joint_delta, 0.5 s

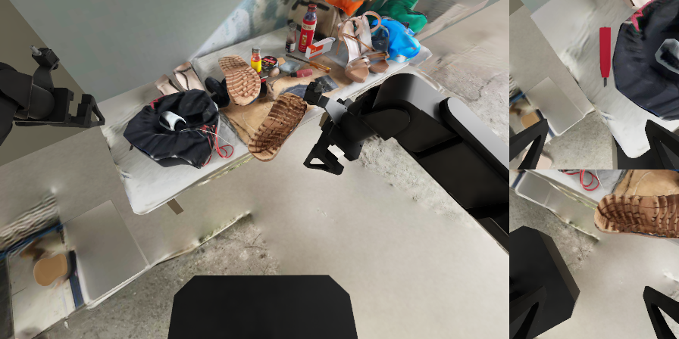R joints -31 34 39 -110 -53 14 82, 499 -109 179, 22 41 -89, 88 -48 0, 100. L joints 23 -52 -18 94 53 12 -76, 572 415 181, 41 -2 -91, -4 -100 0, 99. Torso joints 140. Base. Camera 220 23 558, 51 0 -86, 0 -100 0

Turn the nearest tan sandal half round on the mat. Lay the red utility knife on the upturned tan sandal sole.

R500500500500500500500499 B523491505
